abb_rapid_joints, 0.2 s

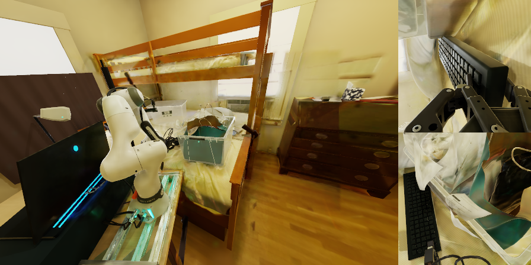R joints 129 38 -23 -125 -106 132 75, 605 7 44, 68 -63 -39, -28 26 -92, 44. Camera -380 -303 661, 88 7 -46, 3 -100 -8
MoveAbsJ [129.2,38.1,-22.7,-125.3,-105.7,131.9,74.7], vmax, fine, tool0;
g_MoveTo 43.7;

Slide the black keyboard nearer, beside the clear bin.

MoveAbsJ [133.2,35.1,-19.5,-130.2,-99.1,128.5,74.3], vmax, fine, tool0;
g_MoveTo 4.5;
